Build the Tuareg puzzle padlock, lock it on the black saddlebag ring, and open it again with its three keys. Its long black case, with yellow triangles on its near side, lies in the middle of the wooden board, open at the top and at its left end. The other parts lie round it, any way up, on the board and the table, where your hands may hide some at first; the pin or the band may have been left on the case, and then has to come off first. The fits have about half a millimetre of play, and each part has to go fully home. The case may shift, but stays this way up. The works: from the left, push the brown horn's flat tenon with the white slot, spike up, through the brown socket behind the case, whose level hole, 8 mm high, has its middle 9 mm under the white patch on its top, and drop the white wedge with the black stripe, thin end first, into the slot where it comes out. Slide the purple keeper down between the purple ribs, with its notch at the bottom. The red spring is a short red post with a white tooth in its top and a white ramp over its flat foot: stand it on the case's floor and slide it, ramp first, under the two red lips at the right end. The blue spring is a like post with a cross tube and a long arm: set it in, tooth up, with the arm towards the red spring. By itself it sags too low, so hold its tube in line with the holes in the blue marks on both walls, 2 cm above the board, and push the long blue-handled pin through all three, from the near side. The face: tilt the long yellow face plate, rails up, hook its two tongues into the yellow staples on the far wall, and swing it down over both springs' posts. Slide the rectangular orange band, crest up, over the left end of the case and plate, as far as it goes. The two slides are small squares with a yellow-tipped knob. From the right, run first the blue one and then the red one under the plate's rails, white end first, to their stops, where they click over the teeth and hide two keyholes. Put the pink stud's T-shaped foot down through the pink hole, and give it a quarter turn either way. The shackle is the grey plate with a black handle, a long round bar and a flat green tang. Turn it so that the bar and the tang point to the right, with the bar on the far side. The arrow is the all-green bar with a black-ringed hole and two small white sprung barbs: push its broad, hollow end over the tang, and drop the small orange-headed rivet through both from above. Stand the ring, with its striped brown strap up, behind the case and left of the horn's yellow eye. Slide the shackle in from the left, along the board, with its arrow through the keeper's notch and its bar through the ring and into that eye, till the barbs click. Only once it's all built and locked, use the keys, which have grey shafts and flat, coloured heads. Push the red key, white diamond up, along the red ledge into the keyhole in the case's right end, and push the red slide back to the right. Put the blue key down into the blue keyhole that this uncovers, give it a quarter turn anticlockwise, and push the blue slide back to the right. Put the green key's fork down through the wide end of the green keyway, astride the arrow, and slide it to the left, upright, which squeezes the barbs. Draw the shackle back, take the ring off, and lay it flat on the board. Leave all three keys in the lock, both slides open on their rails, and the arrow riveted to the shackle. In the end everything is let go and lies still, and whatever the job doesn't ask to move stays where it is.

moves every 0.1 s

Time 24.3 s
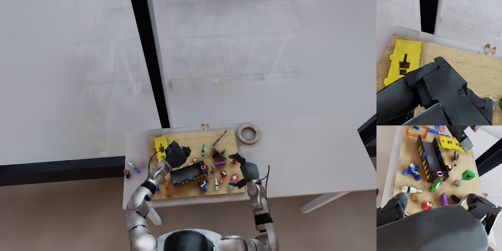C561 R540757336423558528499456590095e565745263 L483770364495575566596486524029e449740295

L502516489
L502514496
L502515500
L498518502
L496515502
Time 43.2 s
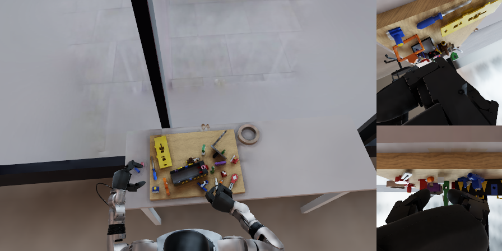C561 R528778321498550586400502497029e567743260 L447756332588538529488457590054e431753257

hold
hold
hold
R499504503
R499508506
R499510506
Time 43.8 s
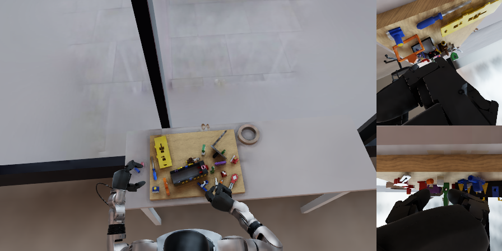C561 R528779323498550586400502497029e566744261 L447756332588538529488458590054e431753257

R500509504
R500508503e500498512
R500507504e500497514
R501508502
R501509500498501501494
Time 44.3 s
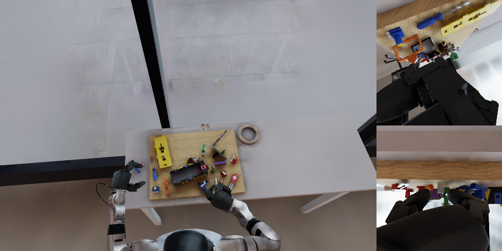C561 R528783324498550586400503497028e566744265 L447756332588538530488458590054e431753257

R500506501499500501494
R500503502499500501495
Re501497507
Re501497506
hold
